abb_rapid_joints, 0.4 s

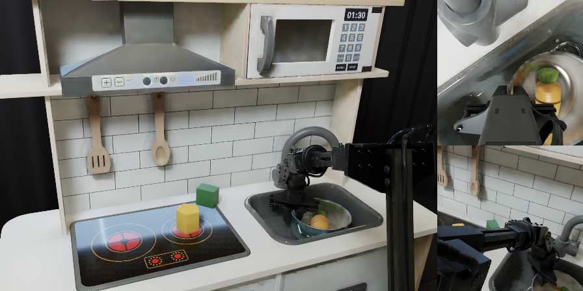R joints -16 22 3 -11 48 28, 387 -134 35, 25 -21 -95, -62 -79 1, 9. Camera -185 331 480, 83 -42 -38, -44 -90 4
MoveAbsJ [-16.1,21.7,3.1,-11.2,48.4,28.0], vmax, fine, tool0;
g_MoveTo 9.0;

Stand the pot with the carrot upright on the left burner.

MoveAbsJ [-9.6,13.9,-0.2,-10.3,60.0,25.8], vmax, fine, tool0;
g_MoveTo 0.0;
